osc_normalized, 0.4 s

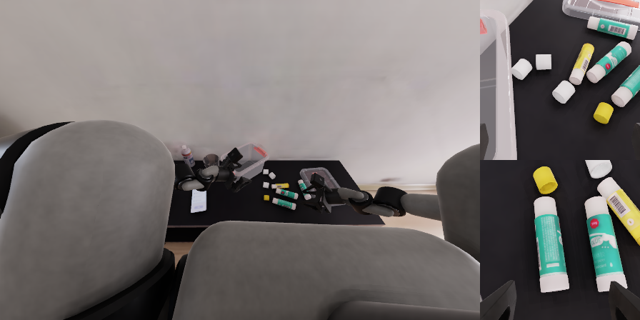R 355 -204 104, 30 65 -70, 91 -42 0, 58. L 413 55 180, 41 -78 -48, -89 -47 0, 89. Base. Camera 61 60 623, 70 2 -72, 4 -100 0

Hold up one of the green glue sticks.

[0.012, 0.116, -0.074, -0.075, 0.039, 0.143, -0.04, 0.000, 0.000, 0.000, 0.000, 0.000, 0.000, -0.97, 0.000, 0.000, 0.000]
